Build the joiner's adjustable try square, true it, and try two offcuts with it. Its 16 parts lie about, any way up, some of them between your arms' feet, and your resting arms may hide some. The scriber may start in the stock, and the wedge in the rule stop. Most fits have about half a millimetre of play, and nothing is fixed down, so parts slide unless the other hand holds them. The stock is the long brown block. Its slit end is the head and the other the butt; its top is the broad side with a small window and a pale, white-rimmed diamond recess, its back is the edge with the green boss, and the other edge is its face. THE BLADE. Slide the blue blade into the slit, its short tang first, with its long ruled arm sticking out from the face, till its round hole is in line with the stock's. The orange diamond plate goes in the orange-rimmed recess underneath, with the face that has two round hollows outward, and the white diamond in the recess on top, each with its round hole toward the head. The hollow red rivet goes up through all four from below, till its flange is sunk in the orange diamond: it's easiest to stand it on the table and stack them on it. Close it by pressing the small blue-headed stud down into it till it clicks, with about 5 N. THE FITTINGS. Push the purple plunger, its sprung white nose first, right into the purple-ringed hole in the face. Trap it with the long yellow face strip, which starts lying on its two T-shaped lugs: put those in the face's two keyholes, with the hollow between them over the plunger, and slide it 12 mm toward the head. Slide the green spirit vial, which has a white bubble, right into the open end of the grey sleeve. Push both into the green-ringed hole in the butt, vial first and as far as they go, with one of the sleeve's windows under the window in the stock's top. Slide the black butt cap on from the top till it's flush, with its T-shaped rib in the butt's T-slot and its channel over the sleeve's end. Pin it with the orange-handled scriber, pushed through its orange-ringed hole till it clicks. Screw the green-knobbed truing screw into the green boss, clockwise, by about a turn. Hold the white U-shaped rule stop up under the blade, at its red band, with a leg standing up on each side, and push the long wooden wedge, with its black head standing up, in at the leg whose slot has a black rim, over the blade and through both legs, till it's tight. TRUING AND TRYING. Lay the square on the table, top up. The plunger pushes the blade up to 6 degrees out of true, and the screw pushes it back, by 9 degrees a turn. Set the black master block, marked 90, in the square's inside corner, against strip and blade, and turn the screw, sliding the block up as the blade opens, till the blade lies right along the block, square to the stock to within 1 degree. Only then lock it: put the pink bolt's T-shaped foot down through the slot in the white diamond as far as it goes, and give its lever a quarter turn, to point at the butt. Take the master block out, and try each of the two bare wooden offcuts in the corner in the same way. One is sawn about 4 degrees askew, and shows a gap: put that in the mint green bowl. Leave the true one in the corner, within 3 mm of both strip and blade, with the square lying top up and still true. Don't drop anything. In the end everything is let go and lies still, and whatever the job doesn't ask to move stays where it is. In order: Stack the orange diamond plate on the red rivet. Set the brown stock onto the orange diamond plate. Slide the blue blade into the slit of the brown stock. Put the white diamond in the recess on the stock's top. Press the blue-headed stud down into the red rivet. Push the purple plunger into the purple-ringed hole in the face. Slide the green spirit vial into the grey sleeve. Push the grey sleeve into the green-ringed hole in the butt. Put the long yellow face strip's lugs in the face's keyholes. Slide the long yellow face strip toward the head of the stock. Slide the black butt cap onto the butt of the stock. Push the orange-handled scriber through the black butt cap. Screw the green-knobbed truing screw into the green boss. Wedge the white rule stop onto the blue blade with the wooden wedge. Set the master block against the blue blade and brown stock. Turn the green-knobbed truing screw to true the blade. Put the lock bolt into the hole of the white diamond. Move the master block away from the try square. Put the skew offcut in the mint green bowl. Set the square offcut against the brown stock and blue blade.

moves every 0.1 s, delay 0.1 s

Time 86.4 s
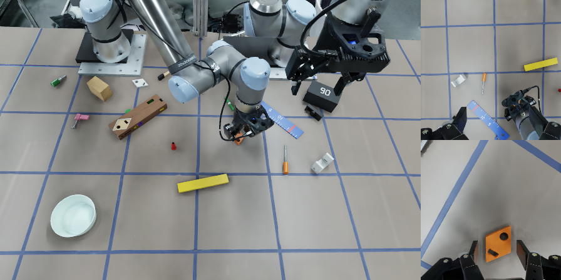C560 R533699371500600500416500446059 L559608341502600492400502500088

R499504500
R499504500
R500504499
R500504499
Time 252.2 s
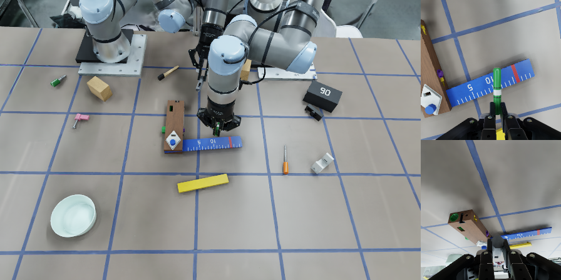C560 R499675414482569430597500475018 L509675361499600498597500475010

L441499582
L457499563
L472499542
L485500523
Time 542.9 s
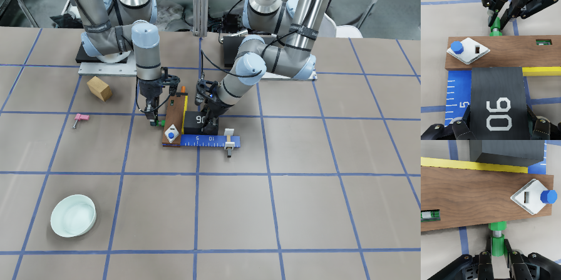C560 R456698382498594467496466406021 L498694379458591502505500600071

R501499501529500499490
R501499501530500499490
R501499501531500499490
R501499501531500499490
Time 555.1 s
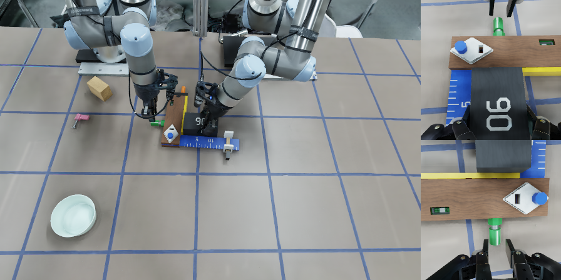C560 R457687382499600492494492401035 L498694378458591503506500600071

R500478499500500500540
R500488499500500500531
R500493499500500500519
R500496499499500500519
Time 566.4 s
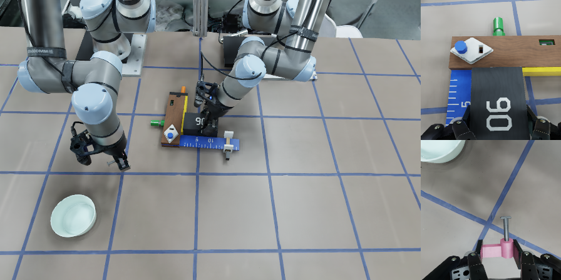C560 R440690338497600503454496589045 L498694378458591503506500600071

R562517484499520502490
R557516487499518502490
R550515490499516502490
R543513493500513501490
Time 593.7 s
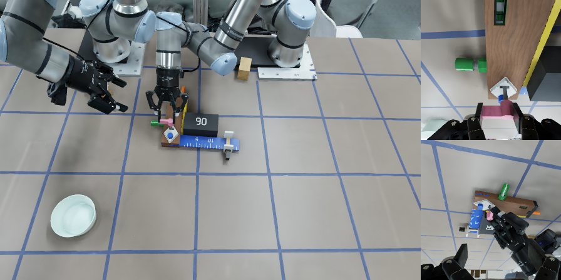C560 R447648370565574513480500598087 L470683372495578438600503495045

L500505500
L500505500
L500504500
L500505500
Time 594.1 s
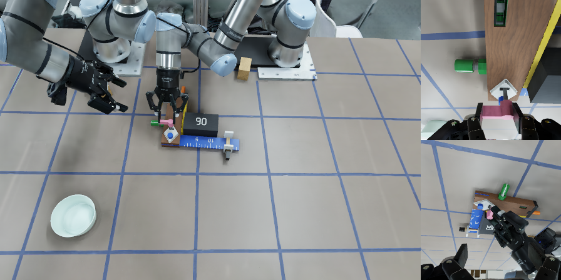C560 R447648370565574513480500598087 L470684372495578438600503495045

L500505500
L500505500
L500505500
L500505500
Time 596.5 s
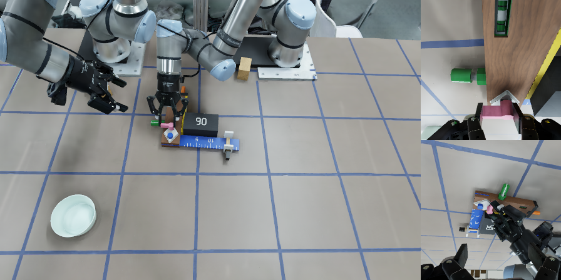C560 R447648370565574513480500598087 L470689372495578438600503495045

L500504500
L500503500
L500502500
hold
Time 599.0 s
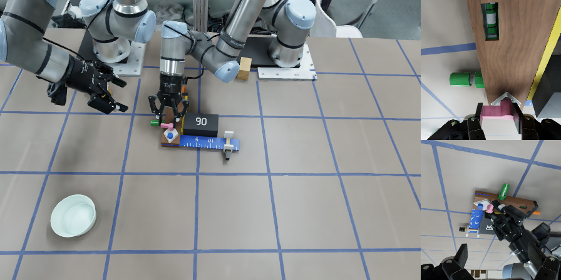C560 R447648370565574513480500598087 L470690373486578439598503481045

L501499504499533500490
L502499504499534500490
L502499504499534500490
L502499504500534500490
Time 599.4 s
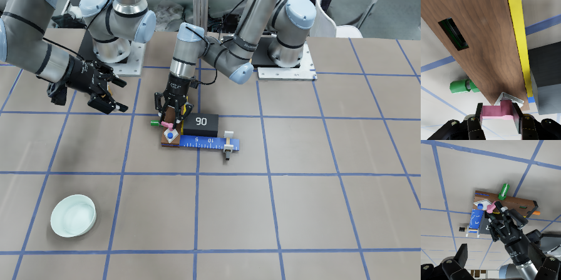C560 R447648370565574513480500598087 L470690374472578444591503458045

L503499503500534500490
L503499503500534500490
L503499503500534500490
L504499503500534500490
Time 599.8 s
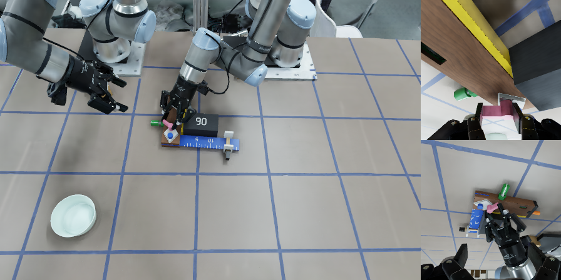C560 R447648370565574513480500598087 L470690374457578455575503434045

L504499503500534501490
L503499502500526501490
L503499502500525501490
L503499502500525501490
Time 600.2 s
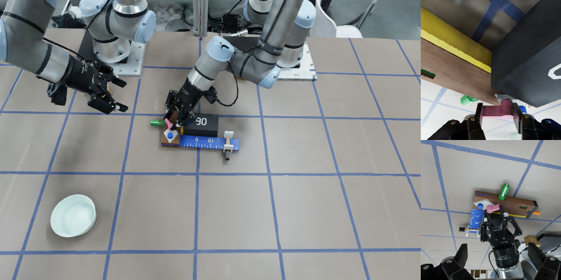C560 R447648370565574513480500598087 L471690375446578468555503416045

L503499502500521500490
L503499501500523500490
L503499501500525500490
L503499501500520500490
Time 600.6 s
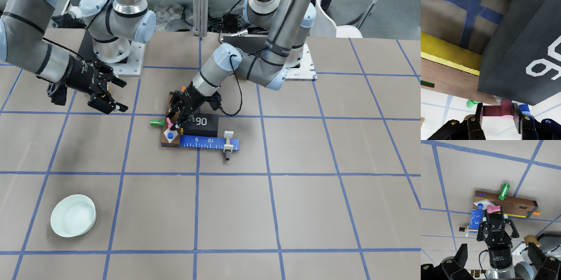C560 R447648370565574513480500598087 L472690376440578480535503407045

L503499500500523500490
L504499500500525500490
L503499500500520500490
L503499500500523500490
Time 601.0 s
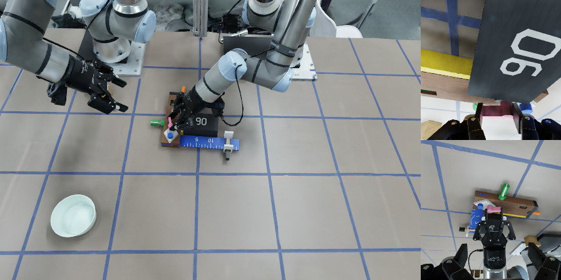C560 R447648370565574513480500598087 L472690376438578492516503401045

L504499500500524500490
L503499500500520500490
L502499500500515500490
L502499500500509501490
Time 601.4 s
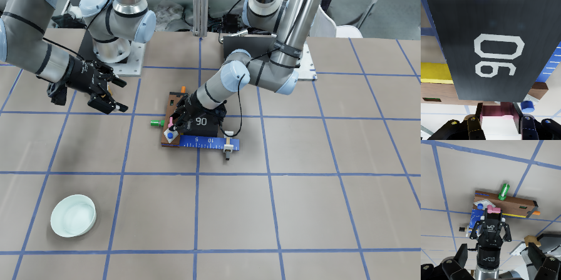C560 R447648370565574513480500598087 L473690376437578502500503400045

L501499500500504500490
hold
hold
hold
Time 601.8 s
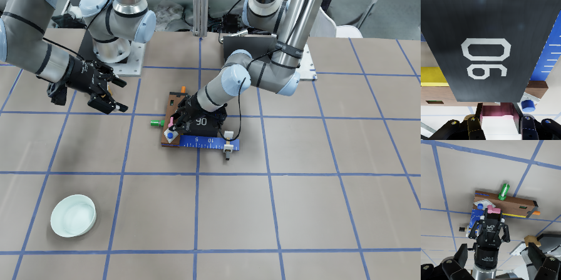C560 R447648370565574513480500598087 L473690376437578506495503400045

hold
L501499499500500500514
L501499499500501500507
L500499499500500500507
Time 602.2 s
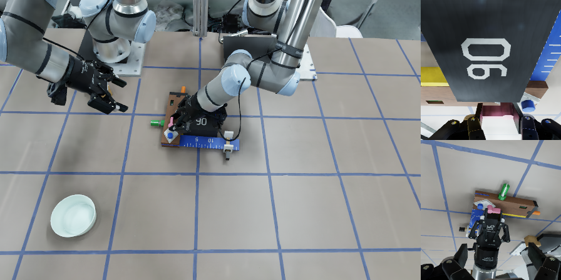C560 R447648370565574513480500598087 L473690376437578506495503400045

L500499499500500500507
hold
L500498499
L508489498
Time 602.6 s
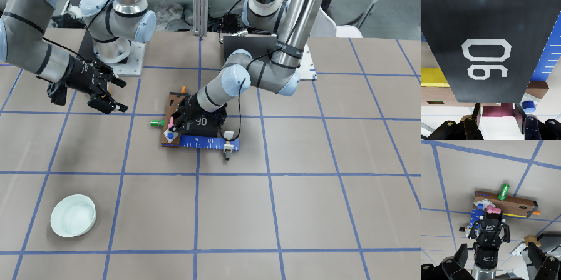C560 R447648370565574513480500598087 L473690376438578506495504400052

L516479498
L516460498500500500536
L512444499500500500536
L508452500500500500536
L504464500500500500535
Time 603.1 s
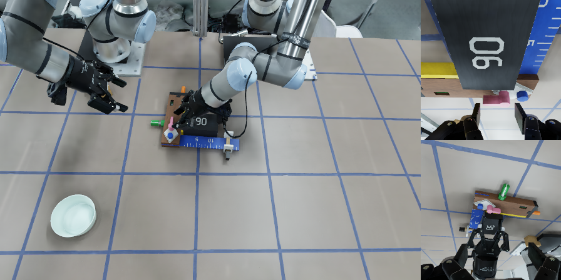C560 R447648370565574513480500598087 L476682376438578506495504400060

L502478500500500500520
L501489500
L500494500
L500497500
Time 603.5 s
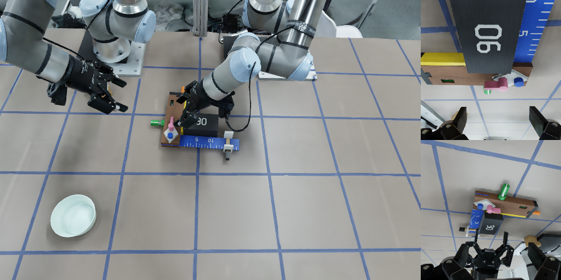C560 R447648370565574513480500598087 L477676376438578506495504400088

hold
hold
hold
hold
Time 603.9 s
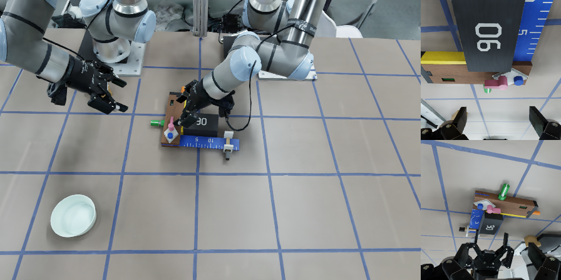C560 R447648370565574513480500598087 L477675376438578506495504400088

hold
L506505500500500498500
L521516501499500491500
L542529503497500482500
L561538507496501473500
L571540509496501470500
L565533509497502473500
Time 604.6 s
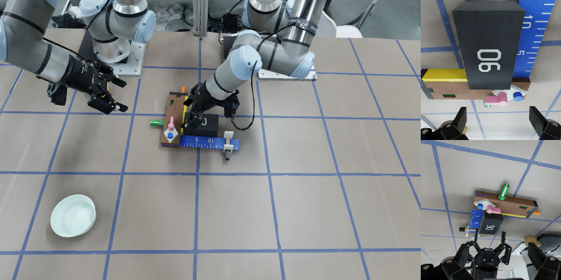C560 R447648370565574513480500598087 L487682376451587504495501400088

L548523507498501480500
L530514505499501488500
L517507503500501493500
L508504502500500497500
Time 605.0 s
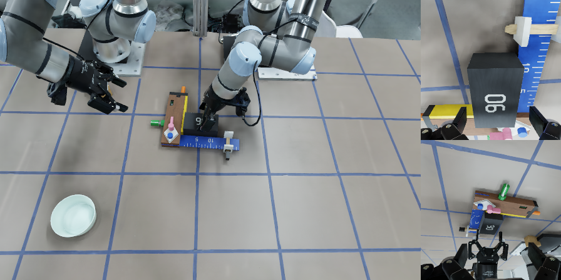C560 R447648370565574513480500598087 L498687377465594502494500400088

L504502502
L502501502
hold
hold
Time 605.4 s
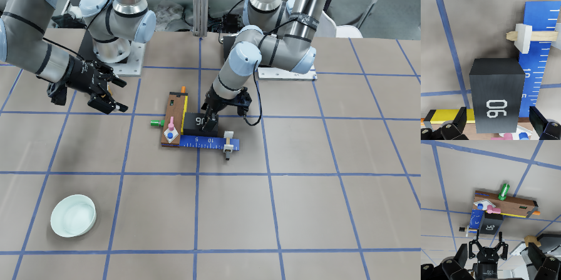C560 R447648370565574513480500598087 L499687377466594502494500400088

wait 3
L500503499
L500505499
L500506500
L500508500
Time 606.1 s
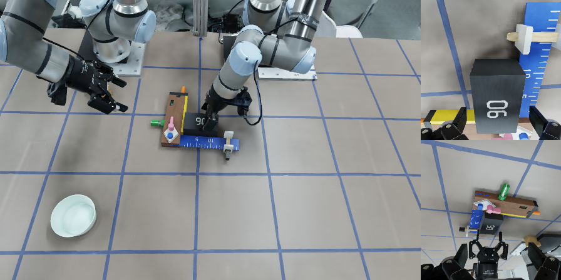C560 R447648370565574513480500598087 L499688377466594502494500400088

L500508500
L500508500
L500508500
L500508501
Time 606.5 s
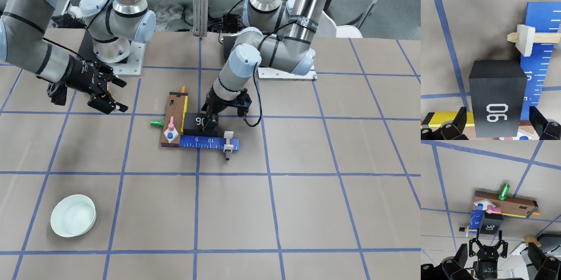C560 R447648370565574513480500598087 L499689377466594502494500400088

L500508501
L499507501
L499507501
L499506501
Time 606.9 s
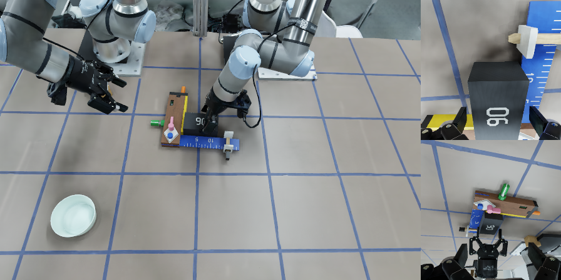C560 R447648370565574513480500598087 L499691377466594502494500400088

L499506501
L498505501
L498505501
L498505501
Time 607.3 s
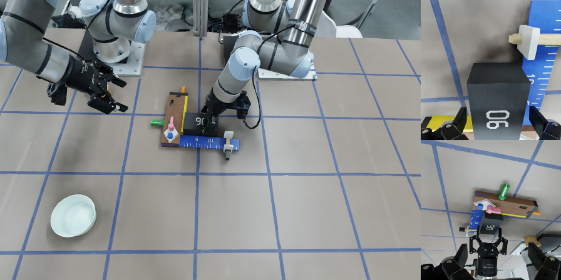C560 R447648370565574513480500598087 L499692377466594502495500400088

L498505501
L498505501
L498505501
L498505501
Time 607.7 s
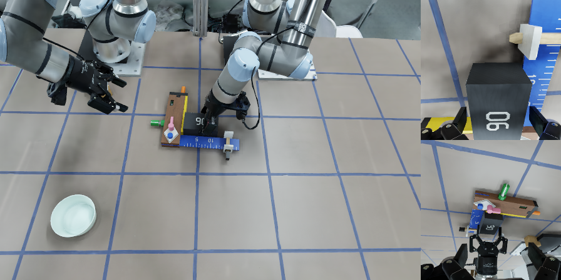C560 R447648370565574513480500598087 L499693377466594502495500400088

L498505501
L498505501
L499504501
L499503501
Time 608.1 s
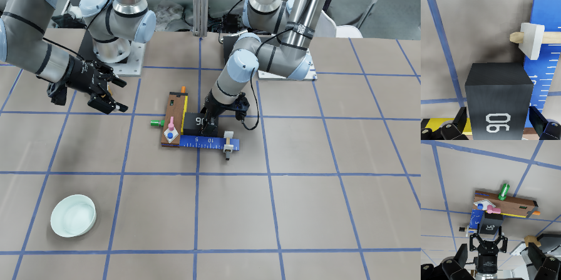C560 R447648370565574513480500598087 L498694377466594502495500400088

L500502501
hold
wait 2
L499501500500500500460
L499501500500500500460
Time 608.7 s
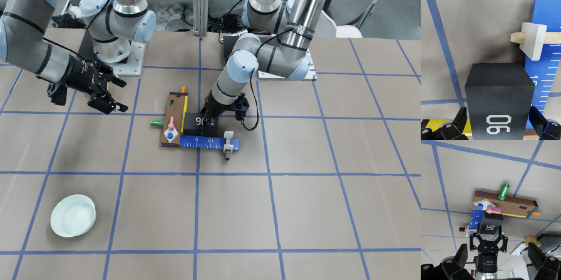C560 R447648370565574513480500598087 L498694378466594502495500400088

L499500500500500500460
hold
L500500500500500500460
L501498500500500500460
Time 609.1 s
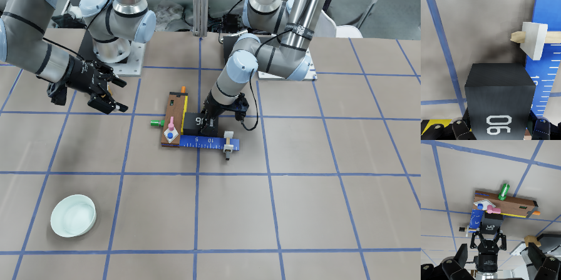C560 R447648370565574513480500598087 L498694378466594502494500400071

L501498500500500500460
L501498500
L501498500
L501498500
hold
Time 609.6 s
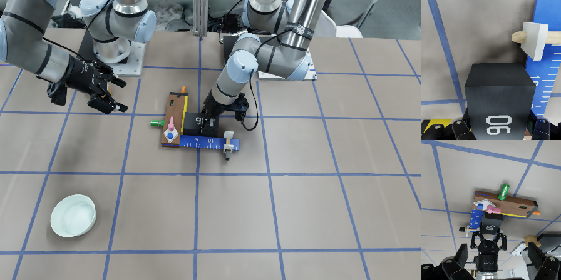C560 R447648370565574513480500598087 L498694378466594503494501400071

hold
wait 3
L502486502
L505472505
L506457506
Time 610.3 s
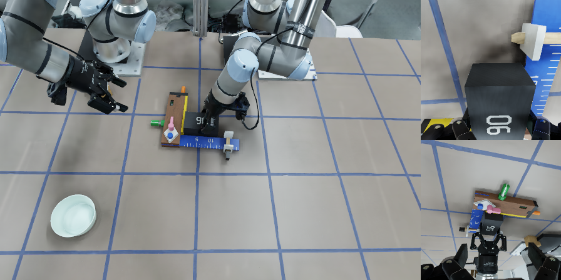C560 R447648370565574513480500598087 L499693378466594502494500400071

L506446506
L504456504
L503468502
L501482501
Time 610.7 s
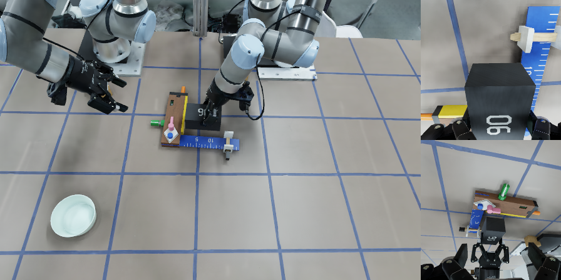C560 R447648370565574513480500598087 L500681380466594502494501400071

L500490500
L500495499
L500497499
hold
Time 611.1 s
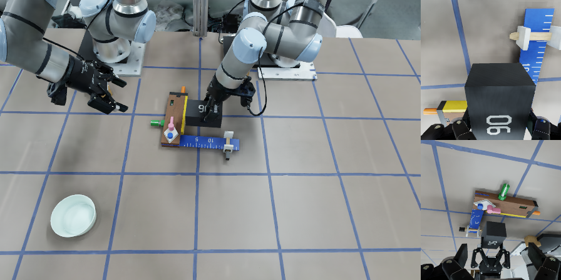C560 R447648370565574513480500598087 L501679380466594502494501400071

hold
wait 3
L510501496500497500490
L535500485500490500490
L569500473500480500490
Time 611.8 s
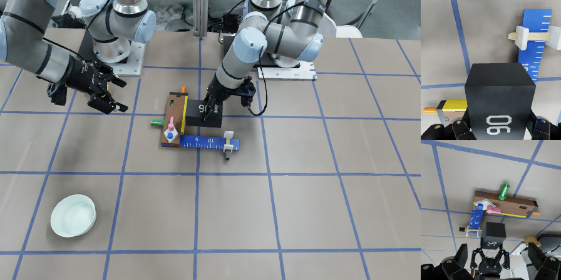C560 R447648370565574513480500598087 L501679379466594502495500400071

L603500466500471500490
L624500466500465500490
L601500475500472500490
L596501483500473500490
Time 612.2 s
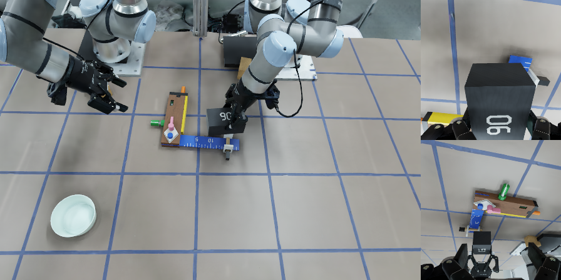C560 R447648370565574513480500598087 L522678371466594495516500401071

L575501490501478500490
L552502495501485500490
L533501498501490500490
L517501500500495500490
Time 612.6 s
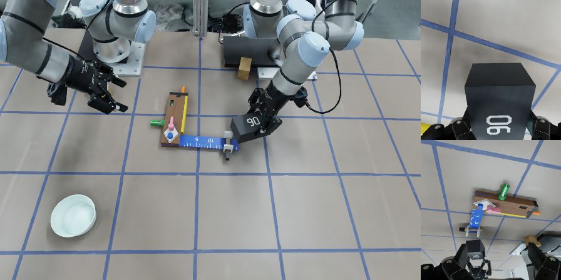C560 R447648370565574513480500598087 L542678367468594488535500406071

L508501501
L504501501
L502501501
hold
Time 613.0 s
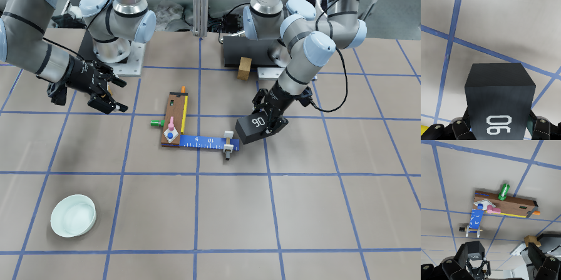C560 R447648370565574513480500598087 L544678367468594487537500407071

hold
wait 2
L509503500501497500490
L532511500500490500490
L564520502500480500490
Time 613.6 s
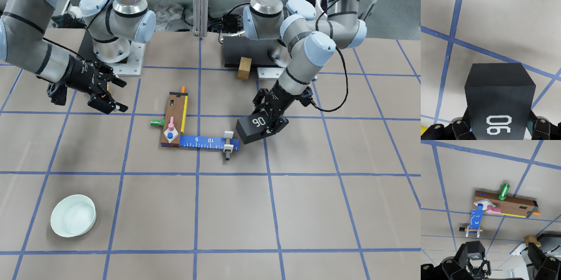C560 R447648370565574513480500598087 L545679367468594487538500407071

L592529508500471500490
L608534515500465500490
L607534522500465500490
L587528522500470500490
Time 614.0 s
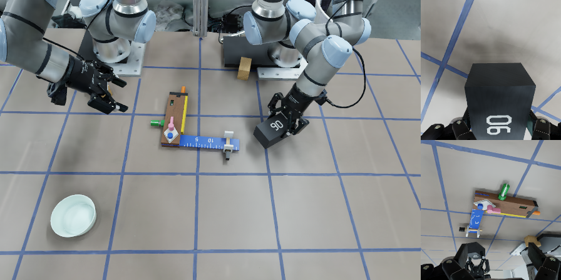C560 R447648370565574513480500598087 L564685368471594481556500417071

L559519518500479500490
L535511512500487500490
L518506507500493500490
L508503503500497500490
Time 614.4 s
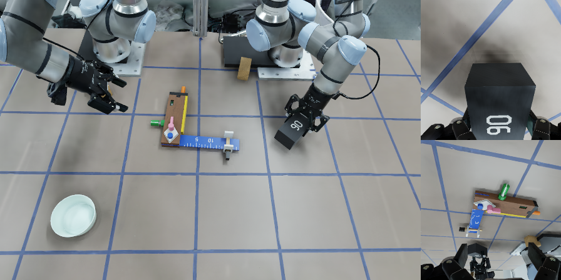C560 R447648370565574513480500598087 L581690372476594476571500430071

L504501501
hold
hold
hold
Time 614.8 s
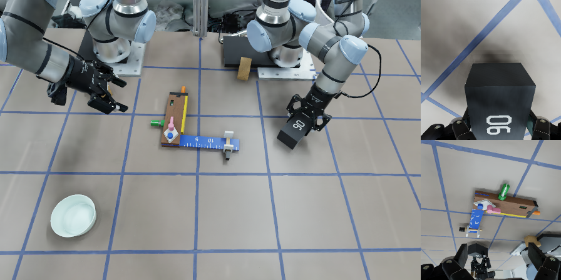C560 R447648370565574513480500598087 L583691373476594475573500432071

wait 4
L499501500
L500502500
L500503500
L500504500
L500504501
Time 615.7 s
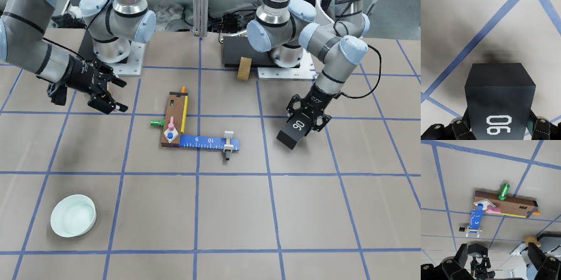C560 R447648370565574513480500598087 L583691373476594475573500431071

L500505501
L500505501
L500505501
L500505501
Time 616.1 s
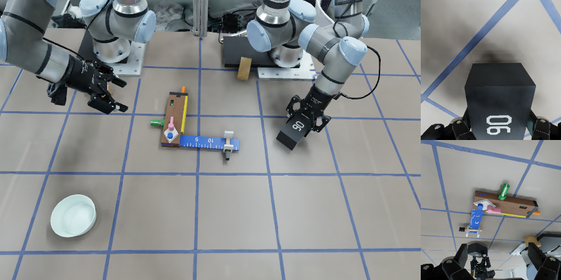C560 R447648370565574513480500598087 L583692373476594475573500431071

L500505501
L500504501
L500504501
L500503501
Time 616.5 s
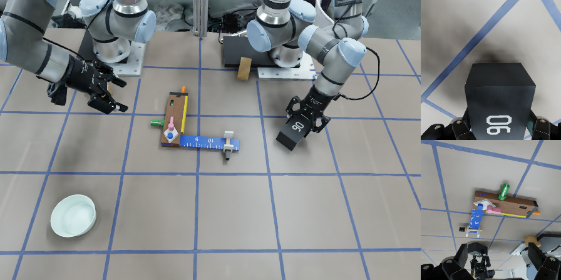C560 R447648370565574513480500598087 L583693373476594475573500431071

L500503501
L500503501
L500502501
L500502501
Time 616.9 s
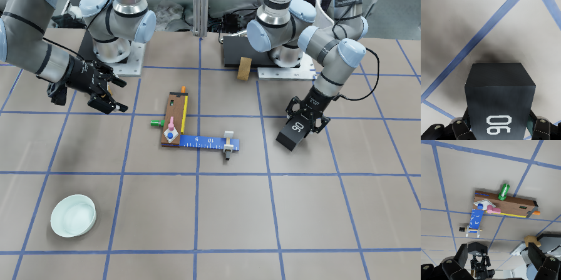C560 R447648370565574513480500598087 L583693373476594475573500431071

hold
hold
hold
hold
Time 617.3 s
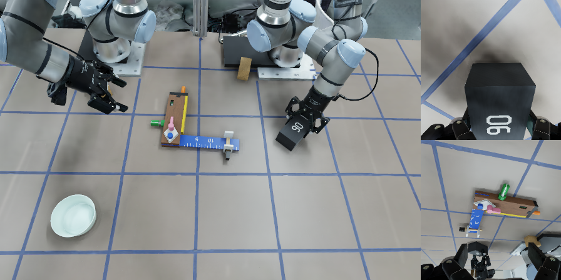C560 R447648370565574513480500598087 L583694373476594475573500431071

hold
L500500500500500500517
L500500500500500500517
L500500500500500500517
L500500500500500500517
